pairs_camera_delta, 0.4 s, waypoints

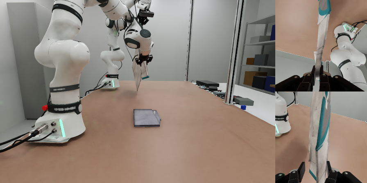R 51 -226 1286, 1 39 92, 97 -24 8, 50. L 20 -577 1392, -21 66 72, -93 8 -35, 12. Camera 340, 0 -98 -21

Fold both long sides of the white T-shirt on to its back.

R: position x=+6 y=+1 z=+7 rotation rx=-0.4 ry=+1.1 rz=+0.1 grip=-50 | L: grip=-12
